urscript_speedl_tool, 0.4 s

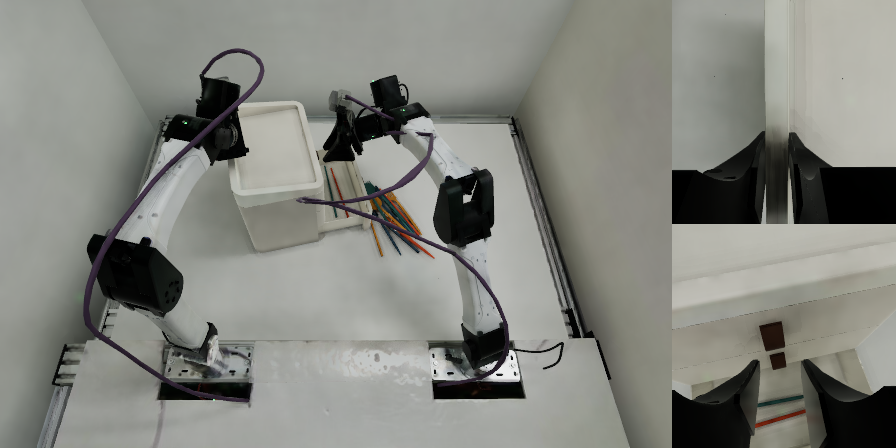R -19 754 644, -94 34 -4, -4 3 100, 31. L -239 687 591, -17 70 69, 97 0 24, 15. Camera 950, 0 87 50, 100 0 0

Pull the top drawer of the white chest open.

speedl(in_tool([0.005, -0.005, 0.023, 0.00, 0.00, 0.00]), a=5) # right
rq_move(166) # right
speedl(in_tool([0.000, 0.000, 0.000, 0.00, 0.00, 0.00]), a=5) # left
rq_move(255) # left
